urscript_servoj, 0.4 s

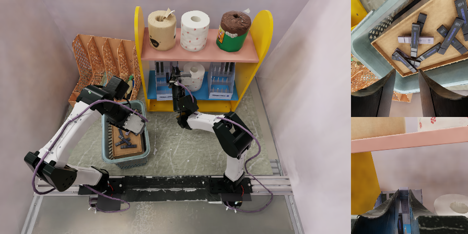R joints 42 108 62 79 32 -13, 444 -33 329, 88 8 48, 15 -98 -10, 13. L joints -30 77 88 -85 10 88, 227 186 239, 14 -27 -95, -86 44 -25, 35. Camera -178 -8 951, 51 -3 -86, -1 -100 3
servoj([0.7340, 1.8801, 1.0890, 1.3713, 0.5542, -0.2188]) # right
rq_move(220) # right
servoj([-0.5172, 1.3466, 1.5277, -1.4868, 0.1730, 1.5403]) # left
rq_move(157) # left

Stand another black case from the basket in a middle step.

servoj([0.7173, 1.9133, 1.1152, 1.3593, 0.5652, -0.2201]) # right
rq_move(255) # right
servoj([-0.5206, 1.3689, 1.5622, -1.5032, 0.1695, 1.5460]) # left
rq_move(156) # left
